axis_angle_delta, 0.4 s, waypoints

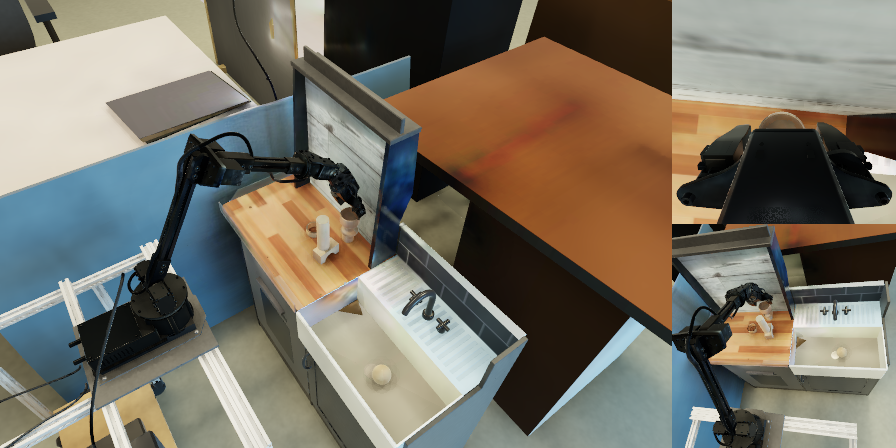R 451 46 206, 42 5 -91, 13 -99 1, 56. Camera 11 -582 963, 37 58 -73, 85 -53 0

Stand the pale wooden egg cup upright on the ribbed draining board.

position: -0.2 0.4 -3.6; rotation: -0.43 0.64 0.64 0.7; gripper: 5.6
